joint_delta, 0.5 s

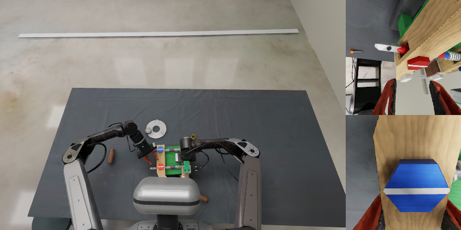R joints 29 159 -67 -13 -91 -90, 382 -78 116, -1 0 -100, -4 100 0, 46. L joints -32 150 -84 -30 74 -85, 361 92 179, -47 -44 -76, 50 -85 19, 34. Camera 52 -24 1212, 50 1 -87, -1 -100 -2

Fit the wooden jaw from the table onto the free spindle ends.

R500500500500500500454 L558420498379405511499
